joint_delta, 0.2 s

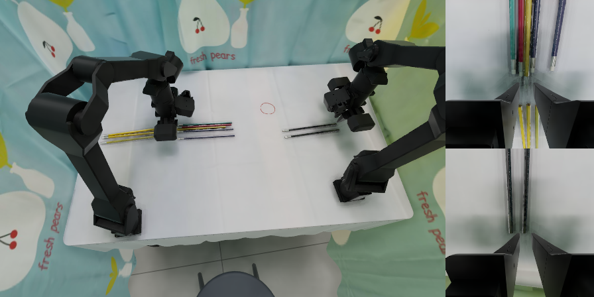R joints -12 88 50 -54 0 -102, 228 -359 43, -3 0 -100, 100 1 -3, 15. L joints -24 107 68 -54 0 70, 286 184 24, -4 2 -100, -100 7 5, 18. Camera -125 73 634, 45 -7 -89, -15 -99 0

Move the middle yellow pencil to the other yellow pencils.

R500500500500500500501 L498498496502500499499
